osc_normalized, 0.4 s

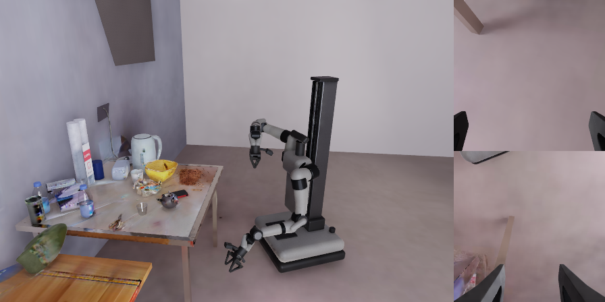R 327 -26 68, 1 1 -100, 33 95 1, 39. L 589 276 -406, 73 14 -67, -2 -98 -22, 89. Base. Camera 1018 1659 825, -27 -90 -34, -96 29 0

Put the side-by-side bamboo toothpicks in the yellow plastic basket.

[0.000, 0.000, 0.000, 0.000, 0.000, 0.000, 0.13, 0.000, 0.000, 0.000, 0.000, 0.000, 0.000, -0.97, 0.117, 0.041, -0.006]
